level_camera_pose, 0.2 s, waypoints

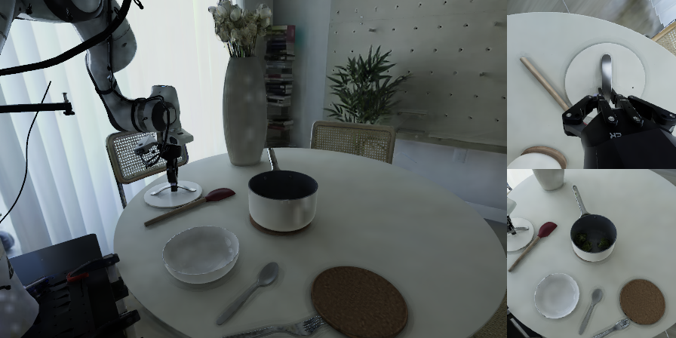R -287 455 937, -2 100 -2, -18 1 98, 22. Camera 487, -1 39 92, 100 1 0
R428614484498600498482501598022

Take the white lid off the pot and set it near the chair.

R429614486500600500482500598000
